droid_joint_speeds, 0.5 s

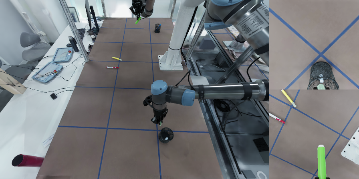R joints 44 -17 109 -138 131 122, 380 34 500, -12 23 -97, -88 -48 0, 14. L joints -67 -53 -120 -102 -125 27, 226 795 195, -16 21 -96, -74 -67 -2, 14. Camera 380 1054 923, 2 -58 -82, -100 -3 0

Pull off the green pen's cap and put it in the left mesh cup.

[0.00, 0.00, 0.00, 0.00, 0.00, 0.00, 1.00, -0.02, 0.03, 0.01, -0.01, -0.01, 0.02, 1.00]
